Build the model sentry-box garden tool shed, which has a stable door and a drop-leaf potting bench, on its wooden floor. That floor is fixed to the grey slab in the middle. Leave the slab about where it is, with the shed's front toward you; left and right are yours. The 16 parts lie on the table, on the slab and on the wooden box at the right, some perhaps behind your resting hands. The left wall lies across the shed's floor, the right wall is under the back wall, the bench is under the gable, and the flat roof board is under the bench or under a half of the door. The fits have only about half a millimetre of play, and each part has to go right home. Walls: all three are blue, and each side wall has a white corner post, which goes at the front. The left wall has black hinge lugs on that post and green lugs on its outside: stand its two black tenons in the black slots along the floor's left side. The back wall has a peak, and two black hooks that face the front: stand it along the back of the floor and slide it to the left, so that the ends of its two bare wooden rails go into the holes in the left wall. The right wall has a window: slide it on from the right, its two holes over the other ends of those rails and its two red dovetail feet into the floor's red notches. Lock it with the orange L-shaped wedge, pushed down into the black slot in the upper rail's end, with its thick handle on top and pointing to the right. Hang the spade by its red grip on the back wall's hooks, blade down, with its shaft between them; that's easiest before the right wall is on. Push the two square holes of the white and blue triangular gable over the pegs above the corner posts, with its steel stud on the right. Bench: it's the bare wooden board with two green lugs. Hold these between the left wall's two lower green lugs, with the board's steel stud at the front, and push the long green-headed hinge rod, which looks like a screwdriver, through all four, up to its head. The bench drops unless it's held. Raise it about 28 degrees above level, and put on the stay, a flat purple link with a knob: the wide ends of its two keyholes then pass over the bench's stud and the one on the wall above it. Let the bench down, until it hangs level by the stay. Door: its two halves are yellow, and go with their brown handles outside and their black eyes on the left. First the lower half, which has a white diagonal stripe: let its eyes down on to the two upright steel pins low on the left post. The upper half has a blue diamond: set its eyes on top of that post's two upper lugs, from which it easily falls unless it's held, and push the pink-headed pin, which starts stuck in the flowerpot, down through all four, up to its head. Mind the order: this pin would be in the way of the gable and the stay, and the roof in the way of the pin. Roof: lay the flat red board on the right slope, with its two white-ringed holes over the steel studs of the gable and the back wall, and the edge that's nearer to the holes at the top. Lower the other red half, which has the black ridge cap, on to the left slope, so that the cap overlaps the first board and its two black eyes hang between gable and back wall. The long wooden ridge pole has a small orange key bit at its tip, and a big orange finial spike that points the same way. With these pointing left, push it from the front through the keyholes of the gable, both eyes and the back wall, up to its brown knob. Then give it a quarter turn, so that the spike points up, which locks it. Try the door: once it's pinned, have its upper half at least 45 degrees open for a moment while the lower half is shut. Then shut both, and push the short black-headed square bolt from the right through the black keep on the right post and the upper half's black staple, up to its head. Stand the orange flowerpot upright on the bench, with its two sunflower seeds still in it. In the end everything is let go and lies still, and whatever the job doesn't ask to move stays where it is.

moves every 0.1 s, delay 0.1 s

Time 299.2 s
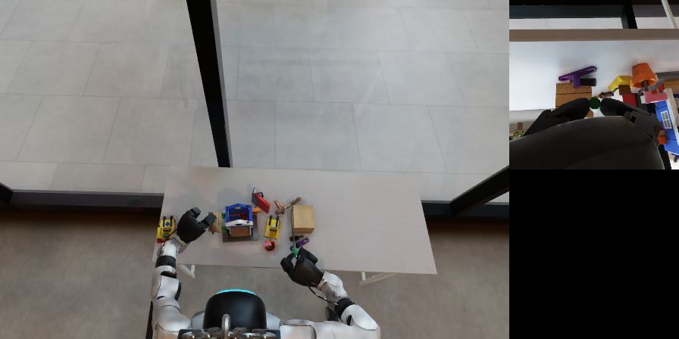C563 R539759301493564577400493496012e571712246 L466753330561557555559421516011e440727271

R495487491500500504492
R491487489501500504492
R480488489501501505492
R470489488501501505492
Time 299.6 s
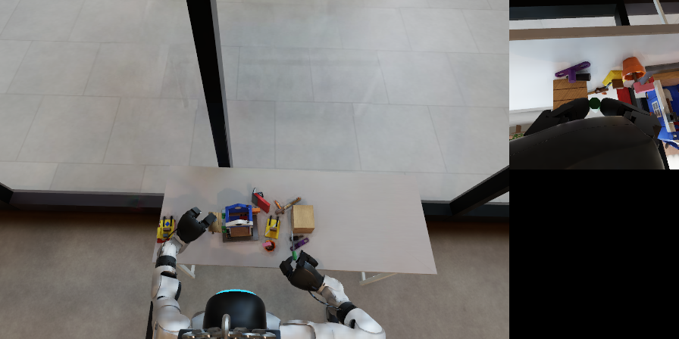C563 R537755297490563577401489497012e572710244 L466753330561557555559421516011e440727271

R461492489500500505492
R457497490500499505492
R459499491500499504492
R459501492500499503492
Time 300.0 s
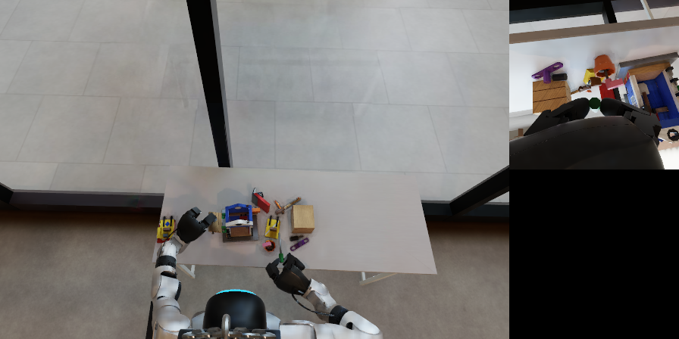C563 R524752295487562577402482498012e571713244 L466753330561557555559421516011e440727271

R458502493500498503492
R467503494
R473504494
R476504495499499500492
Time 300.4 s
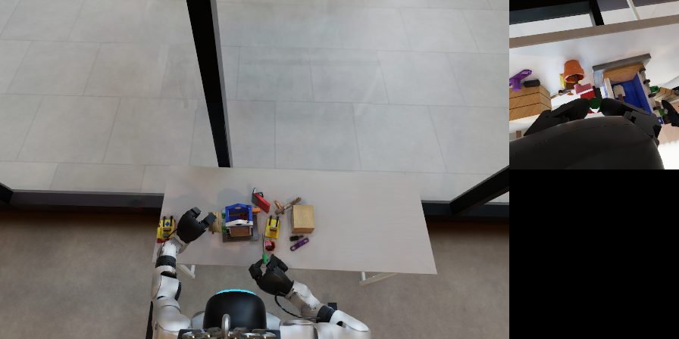C563 R512752294485561578402479498012e567721245 L466753330561557555559421516011e440727271

R475503495
R479503495499498501492
R482503496e492508511
R482504496499499501492e492507512
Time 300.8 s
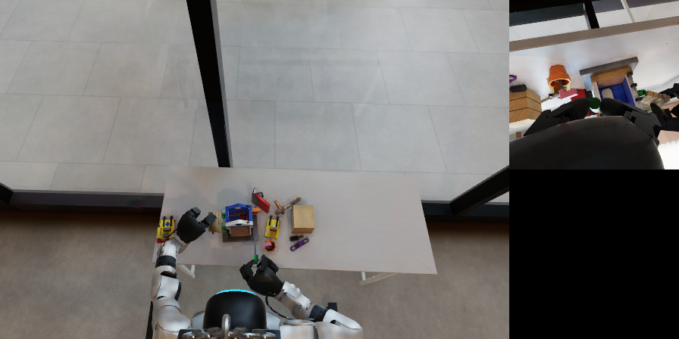C563 R505753294484561578403477498012e564725246 L466753330561557555559421516011e440727271

R480505495
R477506494
R471507494499498501492
R467509493499498502492
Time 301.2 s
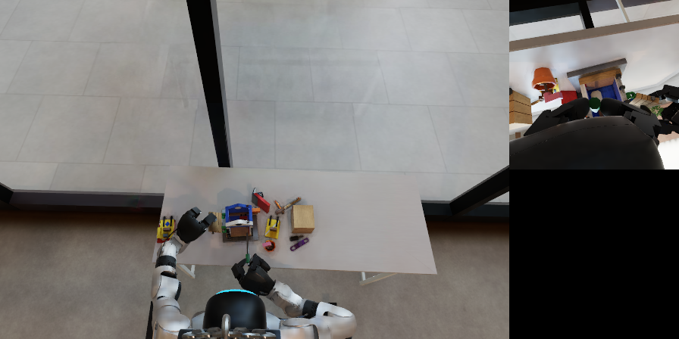C563 R498753295483560578403476498012e560727253 L466753330561557555559421516011e440727271

R478509492
R483508493
R483507495e483505513
R484504496
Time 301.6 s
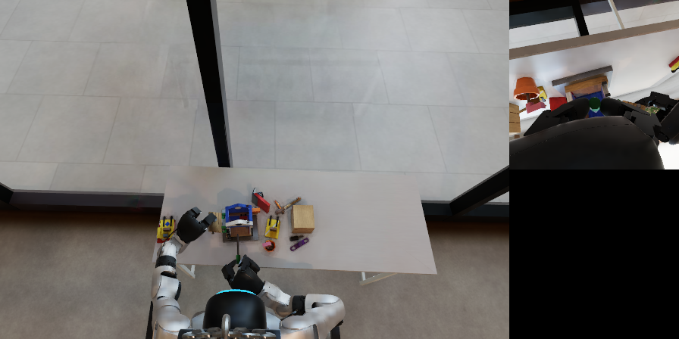C563 R490755294482560578403475498012e554730260 L466753330561557555559421516011e440727271

R487505496
R487504497500499500492
R484502498
R486502498e486502510
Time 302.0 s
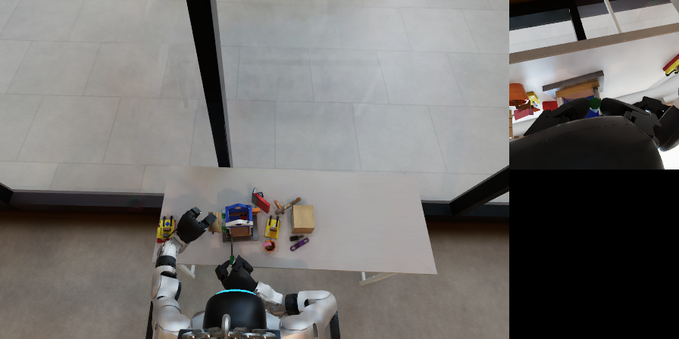C563 R486756294482561577403475498012e550732263 L466753330561557555559421516011e440727271

R488502498e487500511
R489503497
R491504497
R490502498500499501492
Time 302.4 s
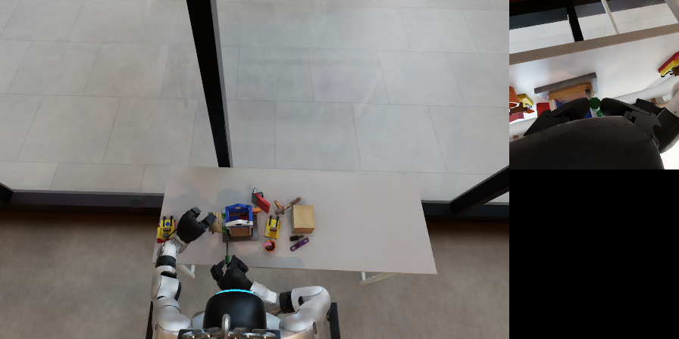C563 R482757294482560578403475498012e546732266 L466753330561557555559421516011e440727271

R489502498
R492501498e490499508
R495500498e493497509
R498500497
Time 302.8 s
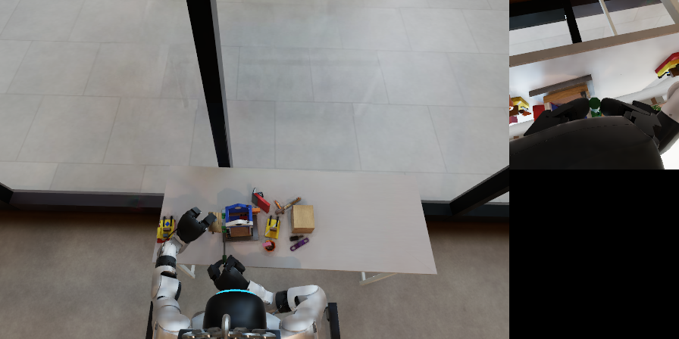C563 R480757295482560578404474498012e543733267 L466753330561557555559421516011e440727271

R498501496
R497500497
R496499497
R497499498
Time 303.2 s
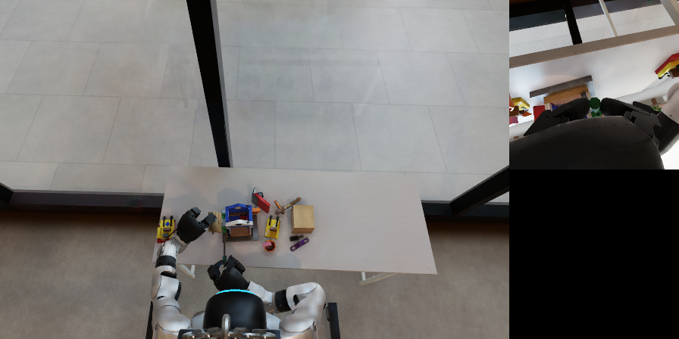C563 R480758294482561578404474498012e543732268 L466753330561557555559421516011e440727271

hold
hold
hold
R500499500502499500492
R501498501503498500492
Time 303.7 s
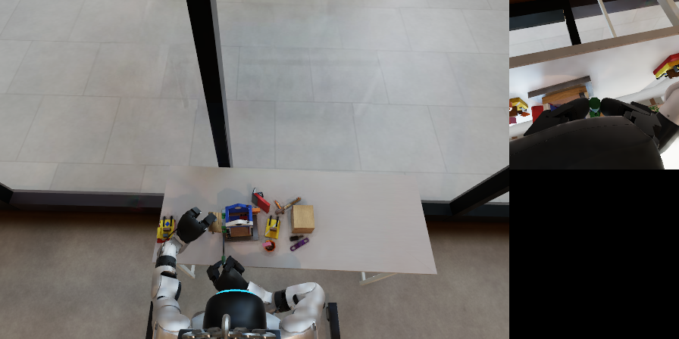C563 R479758294481560578404474497012e542732268 L466753330561557555559421516011e440727271

R501498501503499500492
hold
hold
R502501500
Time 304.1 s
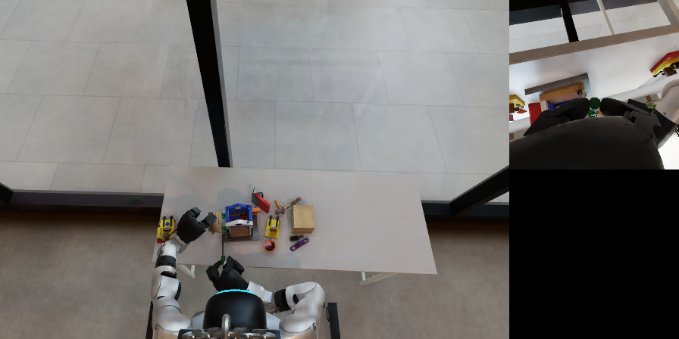C563 R479757294480558579404474495012e542732268 L466753330561557555559421516011e440727271

R502501500
hold
R502502500498501500492
R502502500497501500492
R502502501
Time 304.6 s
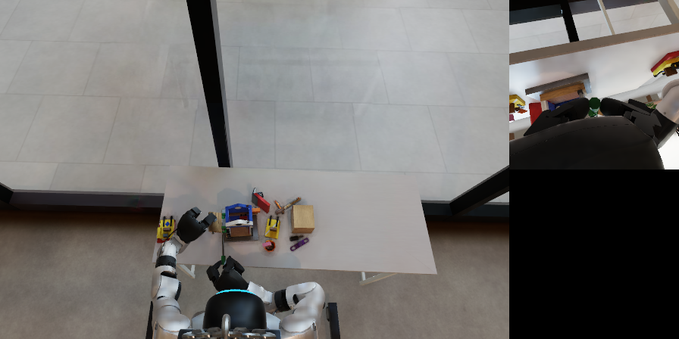C563 R479757294480558579404474495012e542732268 L466753330561557555559421516011e440727271

hold
hold
hold
hold
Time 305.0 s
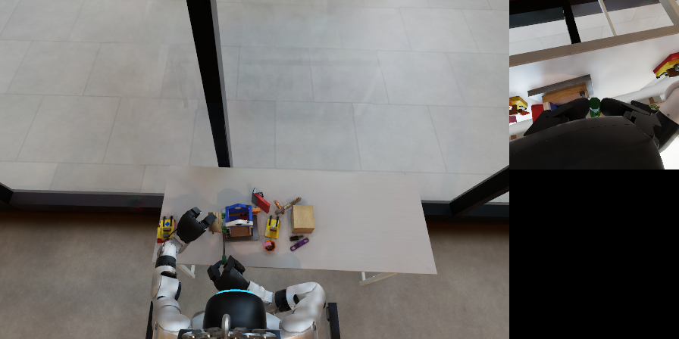C563 R480757294481559578404474496012e543732268 L466753330561557555559421516011e440727271

R500499500501500500492
hold
hold
hold
